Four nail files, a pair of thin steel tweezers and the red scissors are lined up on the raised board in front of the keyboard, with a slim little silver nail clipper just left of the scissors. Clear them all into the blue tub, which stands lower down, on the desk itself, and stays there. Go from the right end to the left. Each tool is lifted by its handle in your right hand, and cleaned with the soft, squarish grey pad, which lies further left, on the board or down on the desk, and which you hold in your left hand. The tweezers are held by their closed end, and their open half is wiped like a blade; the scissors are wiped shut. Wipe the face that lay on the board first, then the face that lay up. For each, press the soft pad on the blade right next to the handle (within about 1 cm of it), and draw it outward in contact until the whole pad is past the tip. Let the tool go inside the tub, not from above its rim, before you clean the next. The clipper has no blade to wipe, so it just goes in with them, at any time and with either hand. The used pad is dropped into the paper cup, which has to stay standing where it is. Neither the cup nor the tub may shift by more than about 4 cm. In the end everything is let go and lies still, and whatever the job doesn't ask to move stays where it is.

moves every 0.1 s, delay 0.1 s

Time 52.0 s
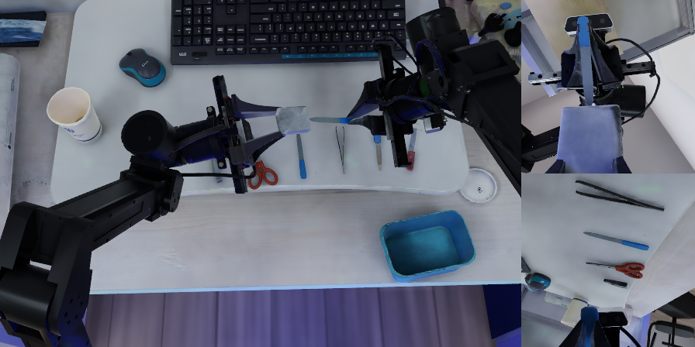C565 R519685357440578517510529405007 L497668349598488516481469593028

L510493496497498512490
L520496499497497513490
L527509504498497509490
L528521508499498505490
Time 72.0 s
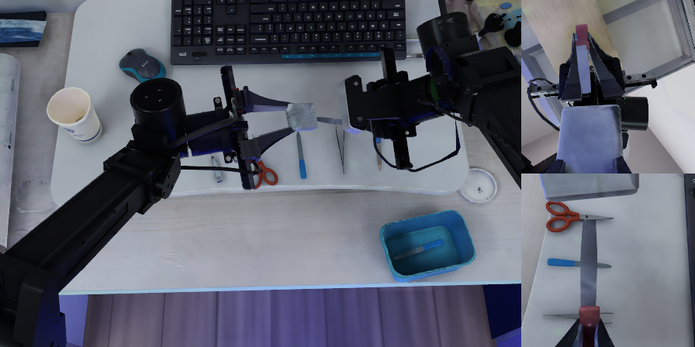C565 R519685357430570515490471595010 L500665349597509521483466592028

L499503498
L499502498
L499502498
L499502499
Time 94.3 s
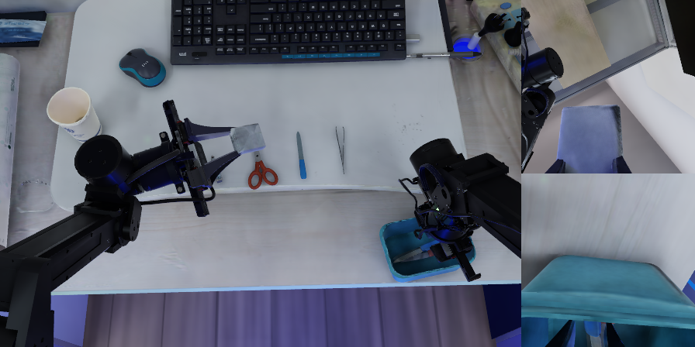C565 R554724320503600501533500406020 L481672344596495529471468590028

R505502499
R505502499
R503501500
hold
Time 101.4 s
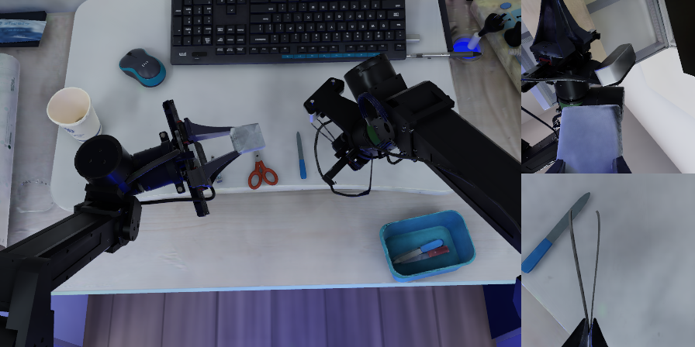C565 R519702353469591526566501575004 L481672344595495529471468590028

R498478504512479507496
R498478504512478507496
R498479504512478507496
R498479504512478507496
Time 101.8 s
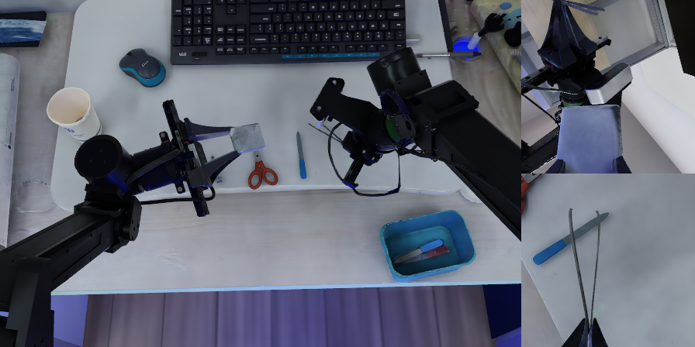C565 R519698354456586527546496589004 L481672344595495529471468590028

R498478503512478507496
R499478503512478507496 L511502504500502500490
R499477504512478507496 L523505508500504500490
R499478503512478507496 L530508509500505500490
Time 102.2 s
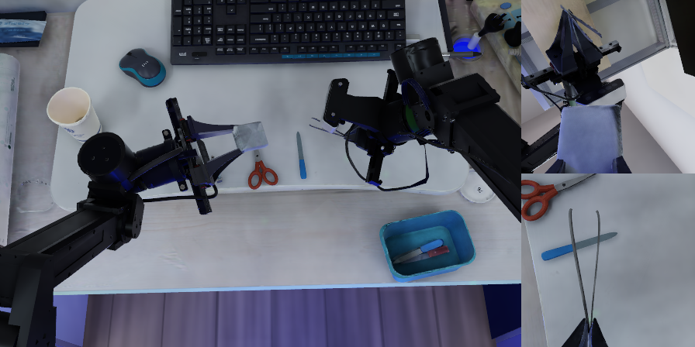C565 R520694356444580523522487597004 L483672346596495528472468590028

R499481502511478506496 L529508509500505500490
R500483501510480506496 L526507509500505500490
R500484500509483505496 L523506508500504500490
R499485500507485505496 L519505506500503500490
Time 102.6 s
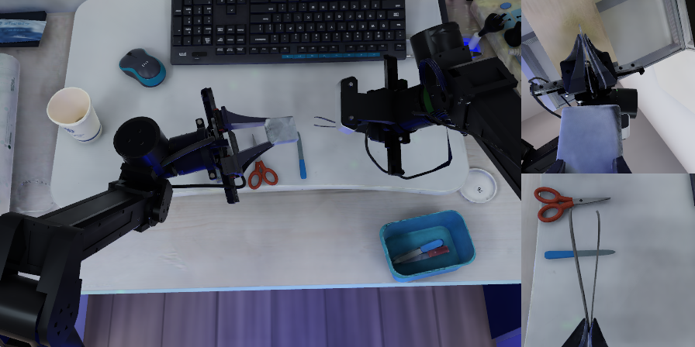C565 R520690357435574518500476597004 L494675349598495521478468592028

R498487499505490504496 L511503503
R498490498502495503496 L509502503500502501490
R498491498501498502496 L509502503
R498491499 L510504502
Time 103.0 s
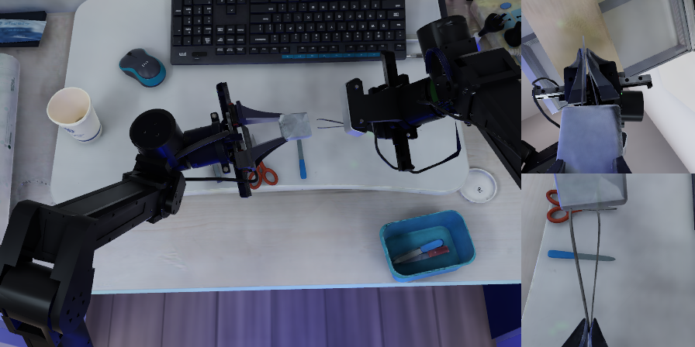C565 R521688357432572514490472596004 L498676351598495519481468593028

R498492499 L509504501500502500490
R498492500501499503496 L508503502
R498493500 L508501502
R499494500 L508501501500502500490
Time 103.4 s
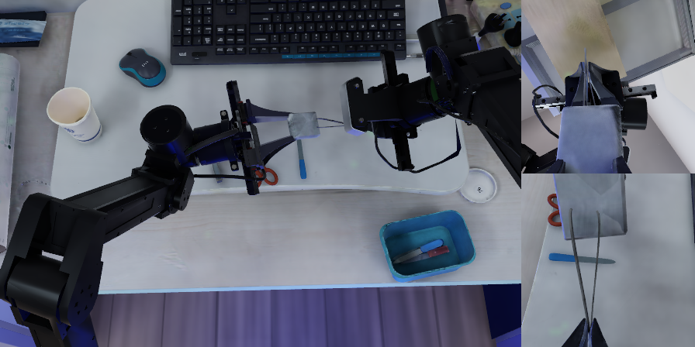C565 R520687357431571513490472596004 L501677352598495517482468593028

R500496500 L506500501
R500498500 L503501500
L502501499
L502501498
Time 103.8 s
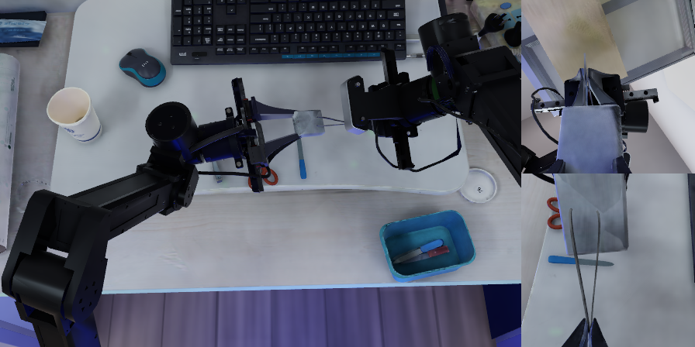C565 R520687357430570513490472595004 L503677353599495516483468593028

L502501498
hold
hold
hold
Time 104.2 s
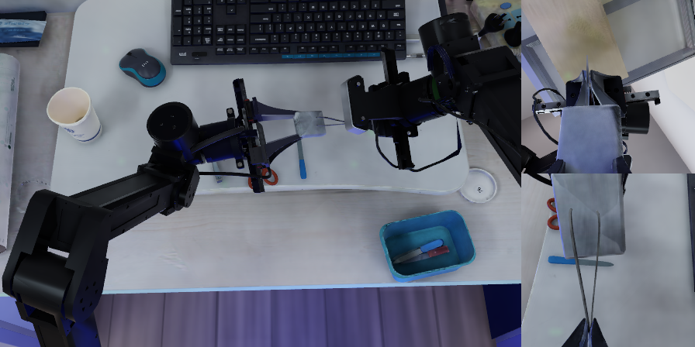C565 R520686357430570513490472595004 L503678353599495516483469593028

L508502501
L517505503
L517502502
L511497501
L504494501
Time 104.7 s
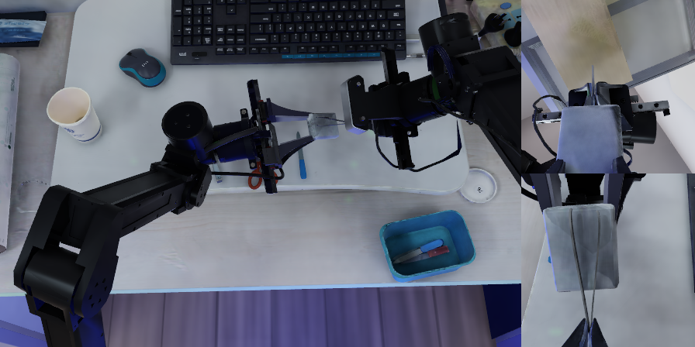C565 R520686357430570513490472595004 L509679353599496515485469594028

L501496501
L498493499
L495491499
L489487497
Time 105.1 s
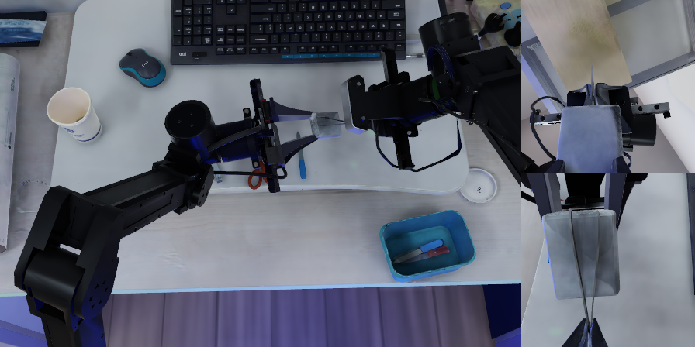C565 R520686357430570513490472595004 L509678353599496515484470594028

L485485495
L482482493
L481482492
L481481492
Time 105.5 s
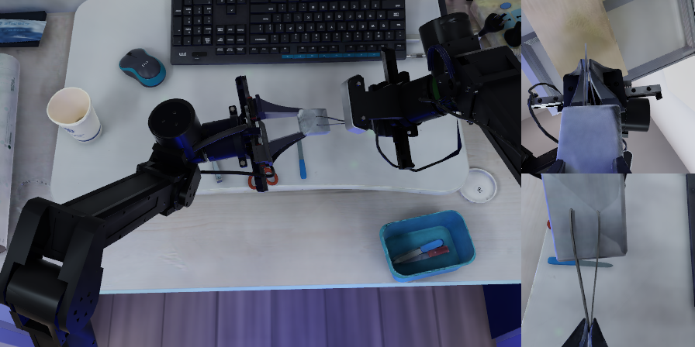C565 R520686357429570513490471595004 L504674352598496517483469593028

L482481491
L491482492500499503490
L499484493499498507490
L511488496499497511490
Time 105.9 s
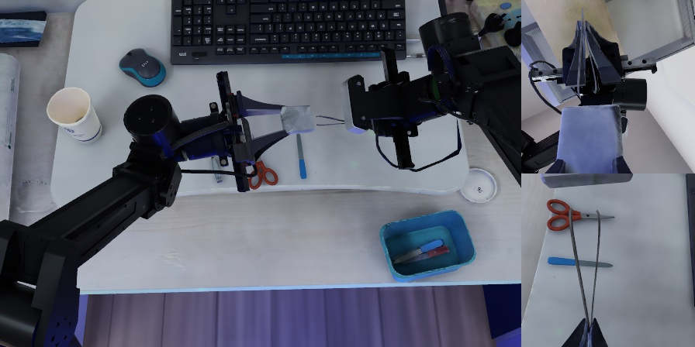C565 R520686357429570513490471595004 L499667349599498517483468593028

L520490499499496513490
L526506504499497509490
L527520508499498504490
L520522510
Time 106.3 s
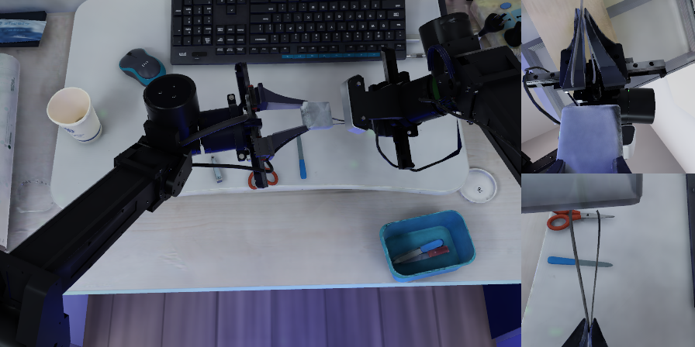C565 R520686357430570513490471595004 L507665349598509519485467593028

L514517509
L511510509503499499490
L504511507
L496511505
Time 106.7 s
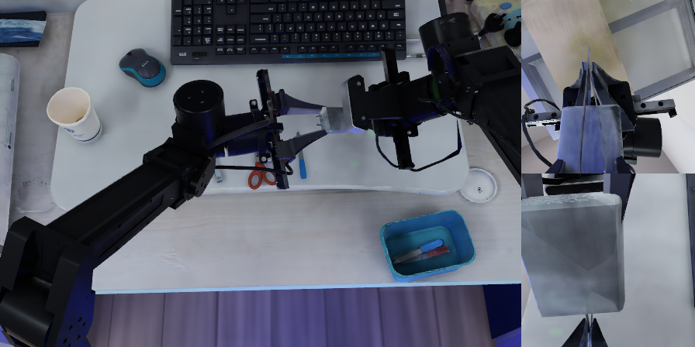C565 R520686357430570514490471595004 L513673352597511520484468593028

L494505503
L496503502
L495500500
L492497499
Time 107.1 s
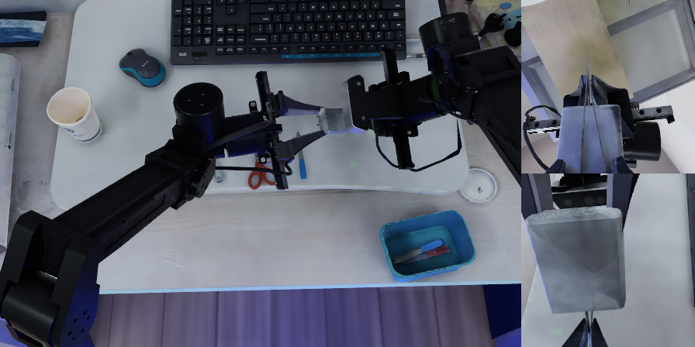C565 R520686357430570514490471595004 L512675352597510520484467593028

L486493497
L482489495
L479486494
L478485494
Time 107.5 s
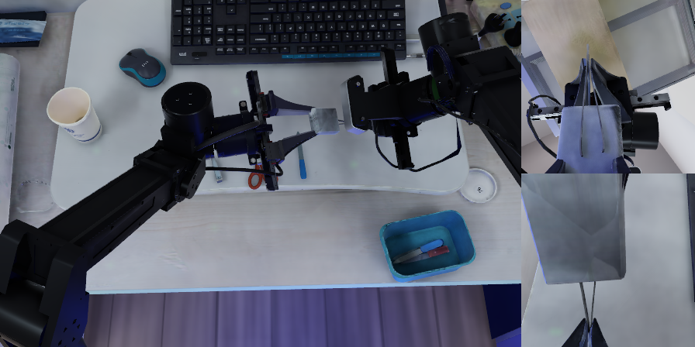C565 R520686357430570513490471595004 L508671351598510520484467593028

L478486493
L478486493
L486492494
L494496496
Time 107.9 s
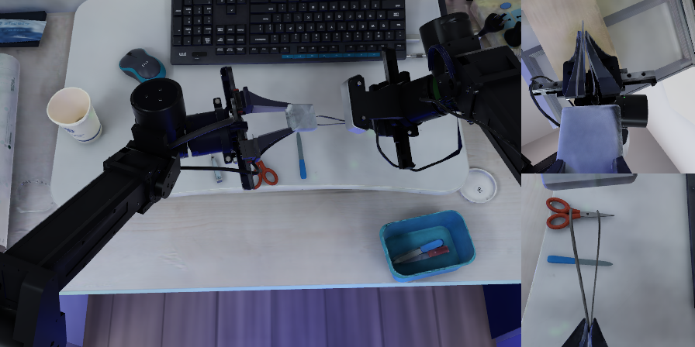C565 R520686357430570514490471595004 L500666349597510521483467593028

L499500497
L499500498
L499499498
L499499498
L499499498
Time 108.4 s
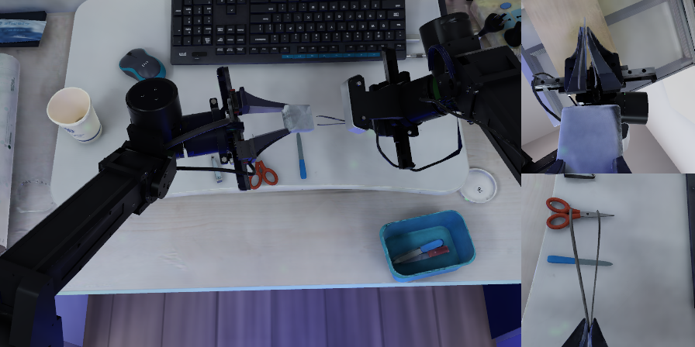C565 R520686357430570514490471595004 L499666349597510521483467593028

hold
hold
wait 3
R509504489499501495496 L494501498500498499490
R518509479497502491496 L488502496500496499490
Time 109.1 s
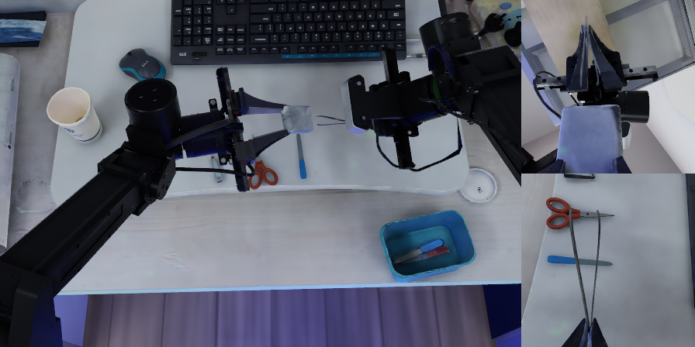C565 R520687357430570513490472595004 L499666348597510521484467593028

R525512474496502487496 L484502496501495498490
R526512475496502487496 L484501496501495498490
R527513474496502486496 L484501497501495498490
R527513473496502486496 L484501497501494498490
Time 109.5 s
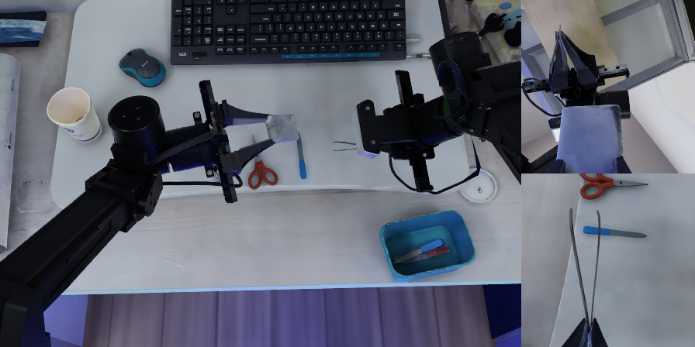C565 R528690347441580511488478597004 L493667345596508525479467592028

R527513473497502486496 L484502497501494497490
R528513473496503486496 L484502497501494497490
R527513474496503486496 L485501497501494498490
R527513474496502486496 L484501497501494498490
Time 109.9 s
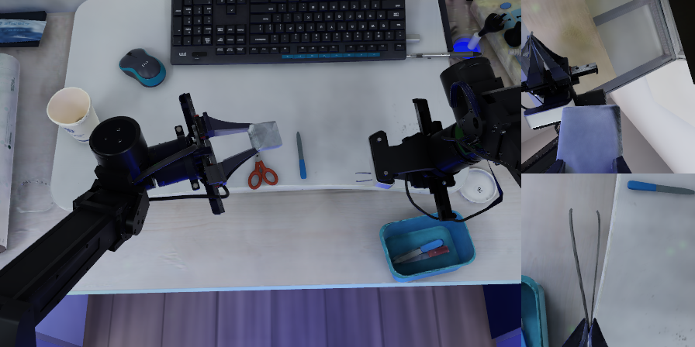C565 R538695337455589508488485598004 L487668343595505531472466590028

R527513474496502486496 L484501497500494498490
R528513473496502486496 L484502497500494498490
R527516474496502486496 L484502497501494497490
R526520475495502486496 L484502497501494497490
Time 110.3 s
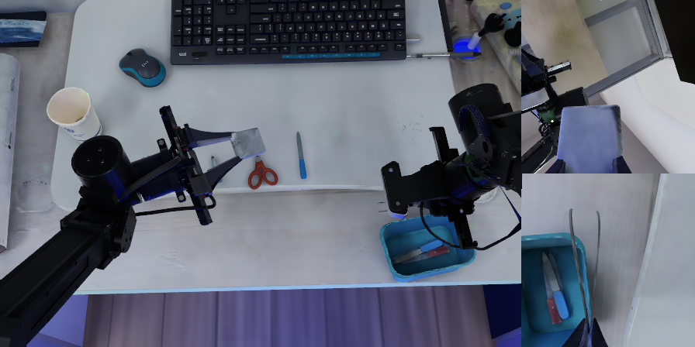C565 R547699327470595505488491599004 L481669341593503537466466588028

R522526480495503486496 L484502497500494498490
R518530483496503486496 L484501497501494498490
R513533491497502487496 L483502497501494498490
R508534496498502489496 L483502497500494497490
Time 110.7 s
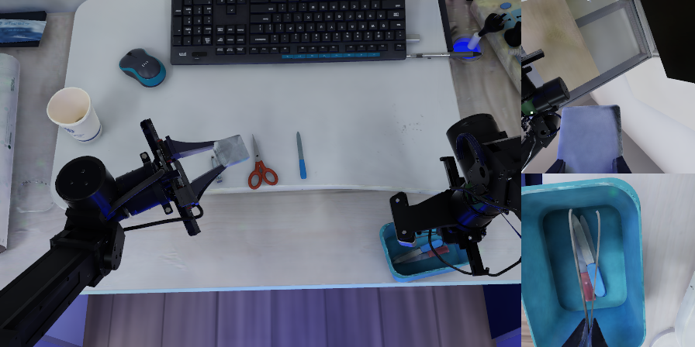C565 R554709320485599499489499599004 L475670338590501543460466585028

R505523500499502493496 L490500499500496498490
R504521500500501496496 L492501499500497498490
R503521501 L491501499500497498490
R503523500 L490502498500496498490
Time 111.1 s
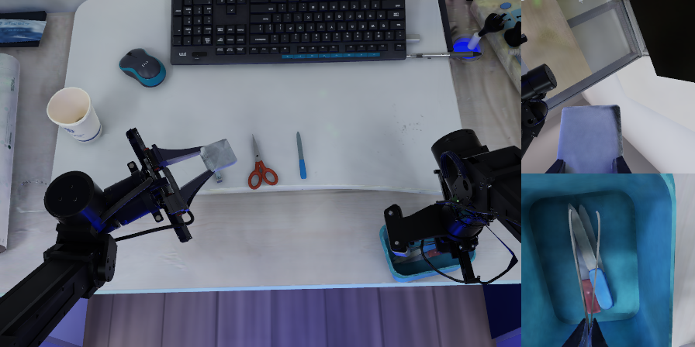C565 R556718319492600498490501599004 L471671337588498547455467583028

R502515501 L494500499
R502508501 L492501499500497499490
R502504500 L490501499500497499490
R503504499 L489502498500497499490
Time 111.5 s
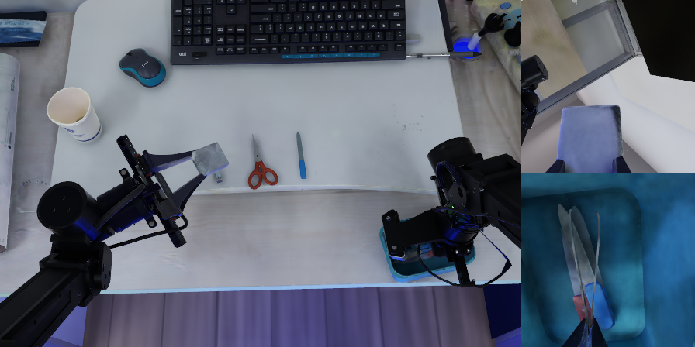C565 R555723319492600498490501599004 L468671336587497550452467581028

R503503498 L494501499
R503503498499501498514 L495501499500498499490
R503502499499501498510 L494501499500497498490
R503502499499501498507 L492501499500497498490
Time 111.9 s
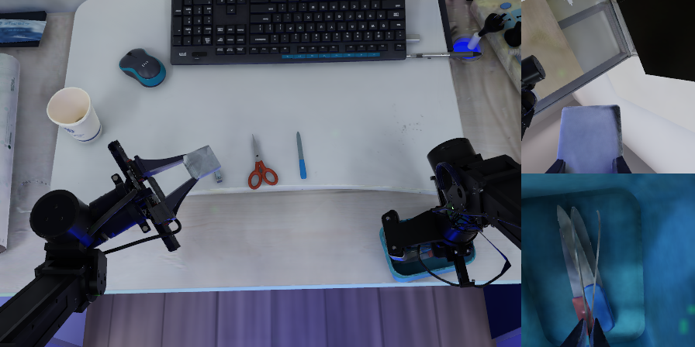C565 R556723319492600498490501600010 L465672335585496552450467580028

R502502499 L492501499500497498490
R501501499 L494501499
L497500500
hold
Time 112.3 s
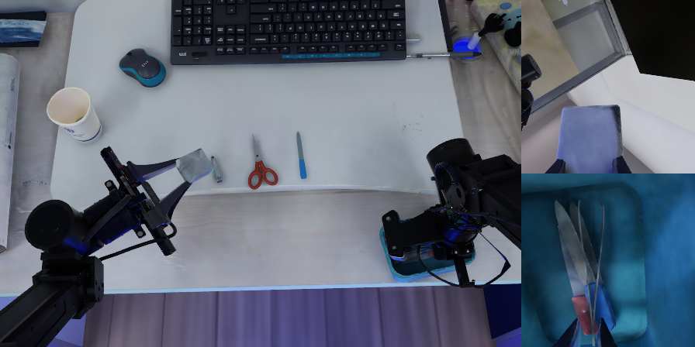C565 R556724319493600498491502600013 L463672334584495554447467578028

hold
hold
hold
R500478500500503500500
R500456500500506500500
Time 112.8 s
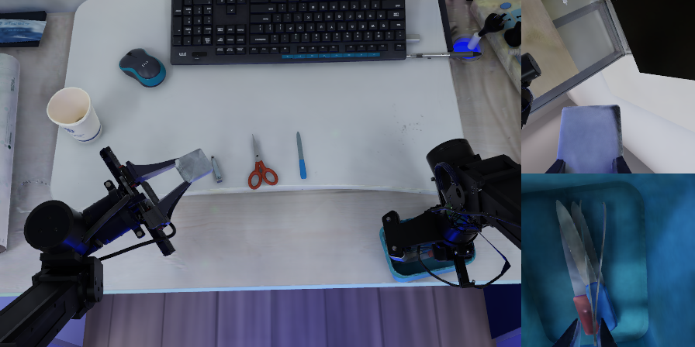C565 R556723319494600497491502600013 L463672334584494554447467579028

R498451501501513500516
R496460500500518500516
R490470503499521500509
R485474508499522500500
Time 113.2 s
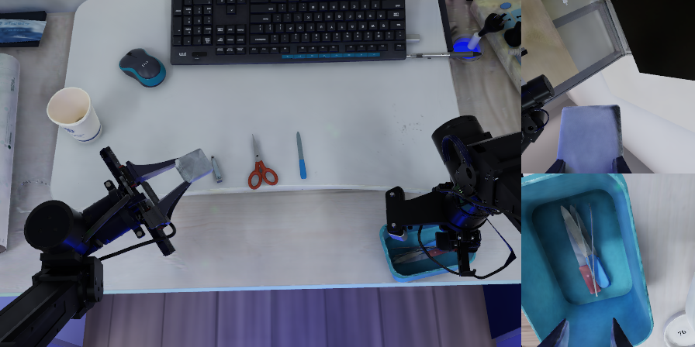C565 R555707320494600500507501600028 L463672334584495554447468579028

R479483512499523500500
R475491514499523500500
R473497515500523500500
R473501517500523500500
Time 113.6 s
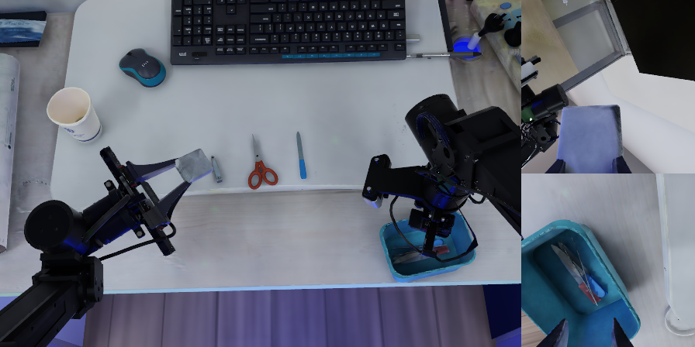C565 R546702325494600501534501594028 L463672334584495554447468579028

R473503518501523500500
R472504519501523500500
R471503519501523500500
R472503519501524501500
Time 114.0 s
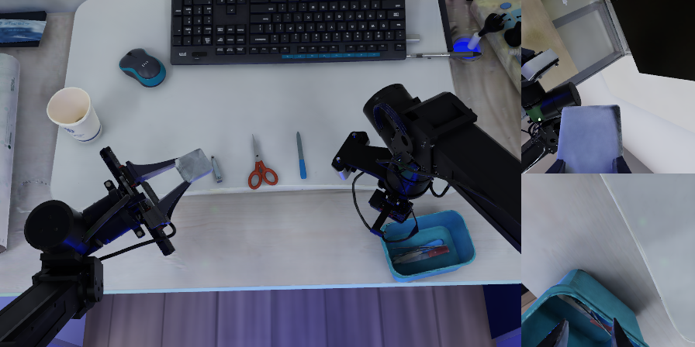C565 R536703331496600502558501582028 L463672334584495554447468579028

R472503518501524501500
R473503519501523500500
R472503518501523500500
R473504517501523500500
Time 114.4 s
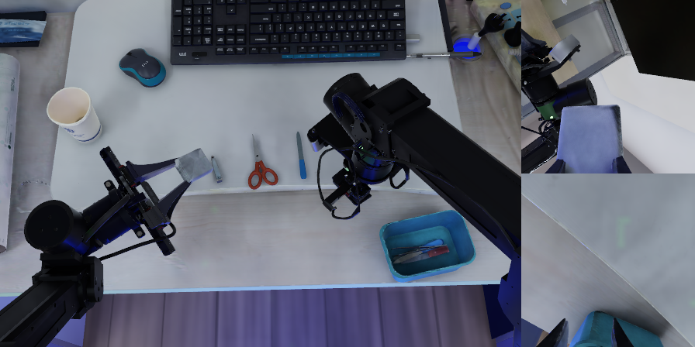C565 R525705338497600504578500563028 L462672334584495554447468579028

R473503517501523500500
R473503518501523500500
R476503516500521500500
R480503514500518500500
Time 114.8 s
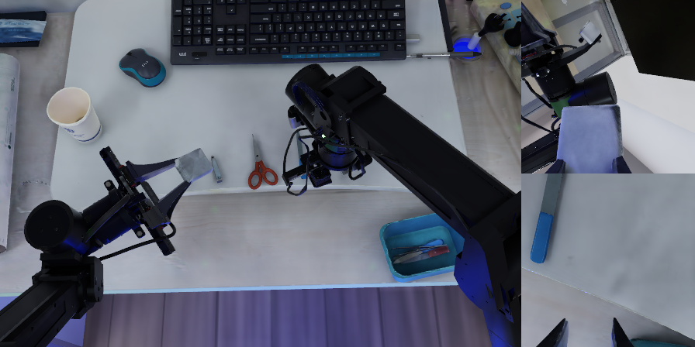C565 R514707344498600505592500539028 L462672334584495554447468578028

R484502511500515499500
R491500506501510499500
R493499505501508500500
R493498507501507500500
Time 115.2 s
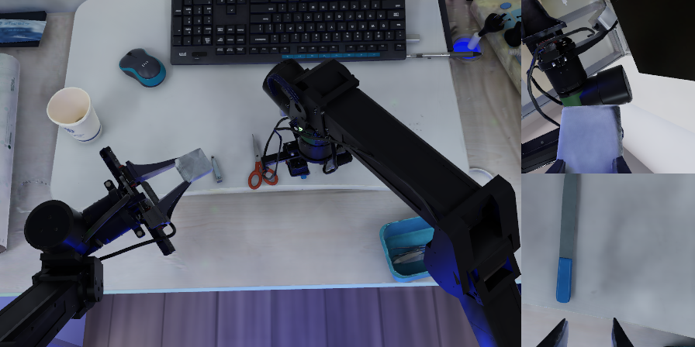C565 R508709347499600505597499524028 L462672334584495554447468578028

R492500507501507500500
R493500505501506500500
R493499505501505500500
R494499506501505500500
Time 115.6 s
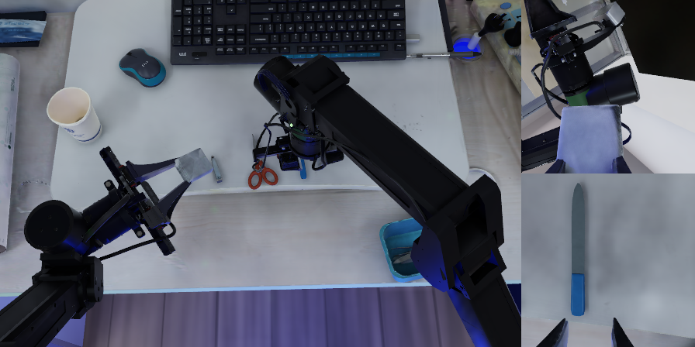C565 R505709349500600505599500516028 L462672334584495554447468578028

R495500505501505499500
R496499504501504499500
R498498502
R500498501
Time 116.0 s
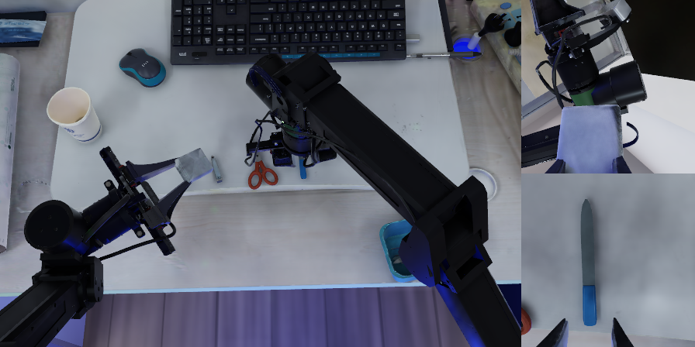C565 R503710351501600505599499511028 L462672334584495554447468578028

R500498502
R500498502
R500498502
R500498502
hold
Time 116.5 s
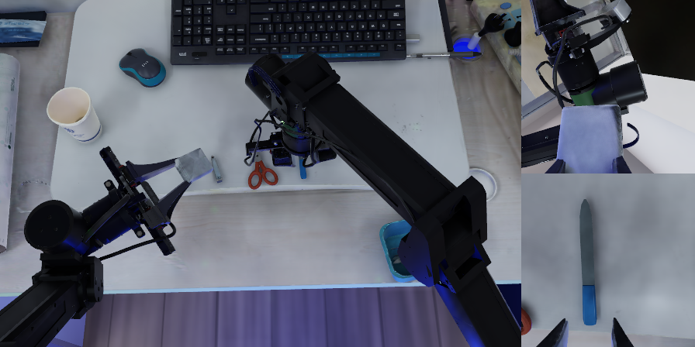C565 R503709351501600505599498510028 L462672334584495554447468578028

hold
hold
hold
R499508499
R498517498
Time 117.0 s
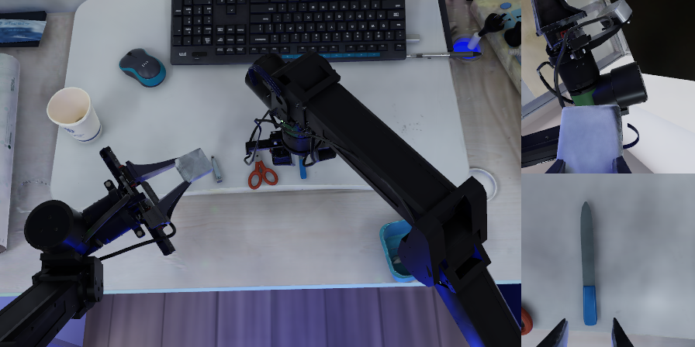C565 R503710351501600506599498510028 L462672334584495554447468578028

R498516498
R497508501
R498504502
R499506501
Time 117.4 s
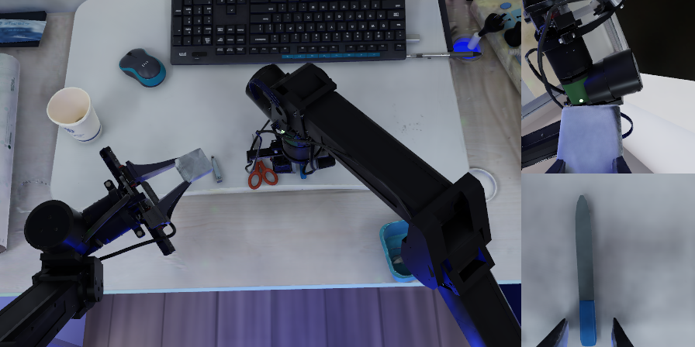C565 R503715350501600505599498510028 L462672334584495554447468578028

R499506501500500501471
R499505501500500501471
R502505501500500499484
R502505500499500499493
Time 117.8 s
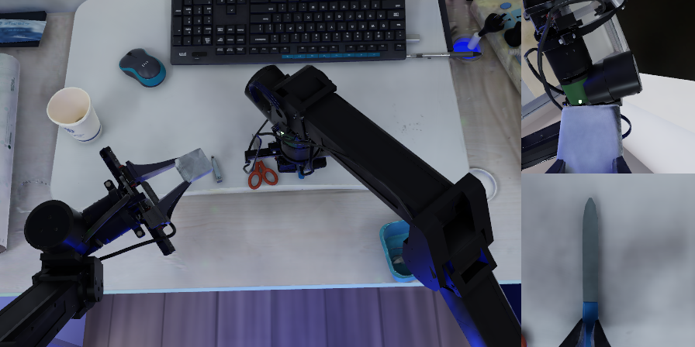C565 R502715350499600507599500511007 L462672334584495554447468578028

R502505500499500499493
R502505500499500499493
R501493499502494500493
R501481499505488502493
R502477501507483503493
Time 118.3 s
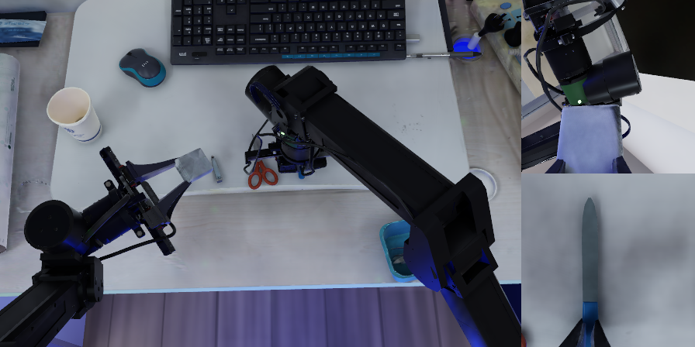C565 R502715350499600507599500514007 L462672334584495554447468578028

R499474504510481506493
R497476504511480507493
R497477504511480507493
R498477505511479507493
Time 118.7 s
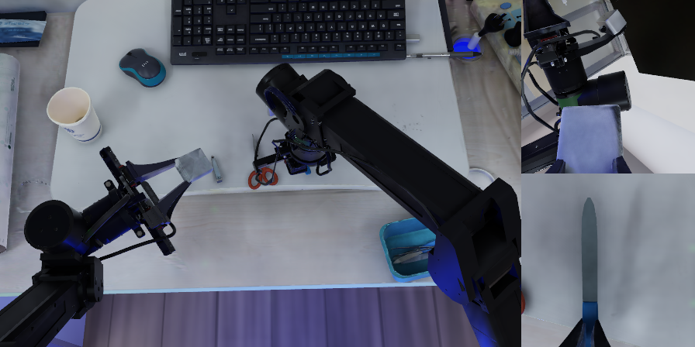C565 R504709350493599515594501535007 L462672334584495554447468578028

R498477505511479508494
R499477504511479508494
R499477504511479508494
R501478505511479507494
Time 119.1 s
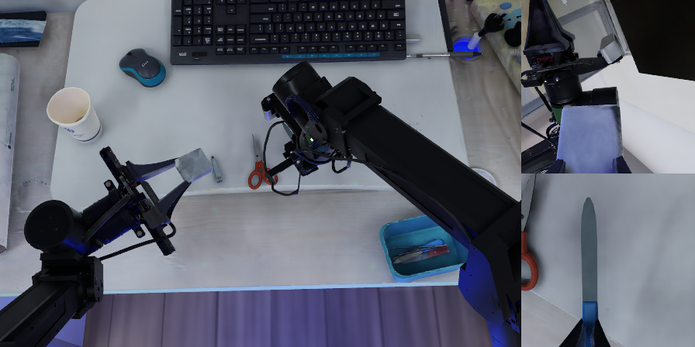C565 R505703350482596523581502558007 L462672334584495554447468578028

R501479505511479507494
R502479505510478508494
R503479505510478508494
R503479505511478508494 L512502505500503500490
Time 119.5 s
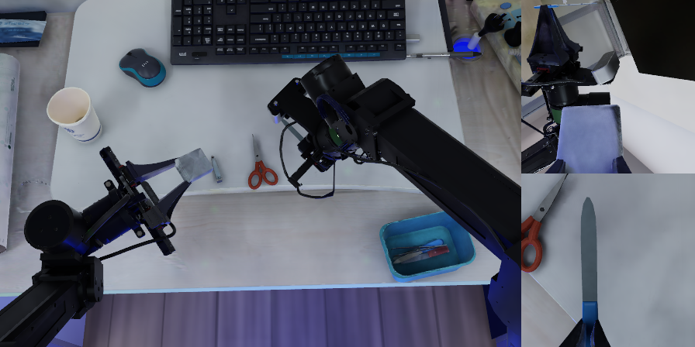C565 R507699352470592526565499576007 L462672334584495554447468578028

R503480504511478508494 L523503510500507500490
R503480503511478508494 L529504513500509500490
R504481503511478508494 L530503513501509501490
R505481504512478508494 L530503512501508501490
